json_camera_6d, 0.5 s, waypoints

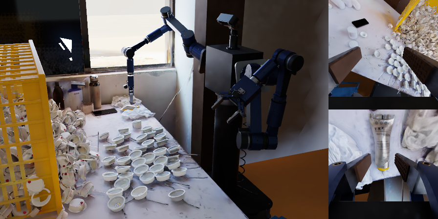R -230 -70 2409, 0 94 35, -9 -34 93, 46. L 215 24 1325, -72 70 -2, -61 -61 50, 75. Camera 845, 0 -94 -34
{"right": {"position": [-0.230, -0.070, 2.409], "rotation": [-0.996, 0.031, -0.086, -0.091, -0.345, 0.934], "gripper": 0.046}, "left": {"position": [0.215, 0.024, 1.325], "rotation": [-0.341, -0.368, -0.865, -0.610, -0.614, 0.501], "gripper": 0.075}}

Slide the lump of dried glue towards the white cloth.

{"right": {"position": [-0.229, -0.078, 2.406], "rotation": [-0.995, 0.029, -0.091, -0.095, -0.344, 0.934], "gripper": 0.022}, "left": {"position": [0.215, 0.024, 1.325], "rotation": [-0.341, -0.368, -0.865, -0.610, -0.614, 0.501], "gripper": 0.075}}
